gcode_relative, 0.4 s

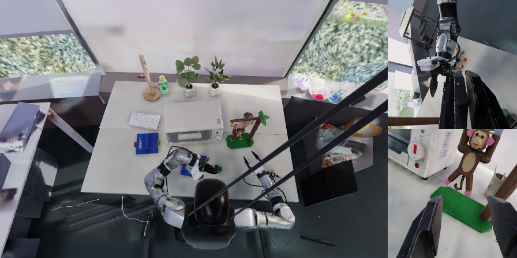R 322 -208 107, 88 48 -6, 47 -81 35, 41. L 191 -27 220, -26 -89 -37, -44 45 -78, 0. Camera -84 47 1137, 47 3 -88, 5 -100 -1

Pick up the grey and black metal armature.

T1 G91 G1 X-18.7 Y-17.9 Z3.0 A-13.2 B1.7 C8.7 S40.0
